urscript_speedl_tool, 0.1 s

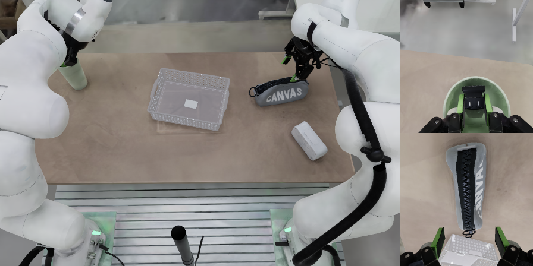R 327 915 716, -25 97 -7, 25 0 -97, 76. L -511 917 768, -60 79 -12, -19 0 98, 27. Camera 1063, 0 89 45, 100 0 0

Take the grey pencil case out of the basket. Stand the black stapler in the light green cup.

speedl(in_tool([0.000, 0.000, 0.000, 0.00, 0.00, 0.00]), a=5) # right
rq_move(37) # right
speedl(in_tool([0.005, -0.006, -0.001, 0.00, 0.00, 0.00]), a=5) # left
rq_move(243) # left
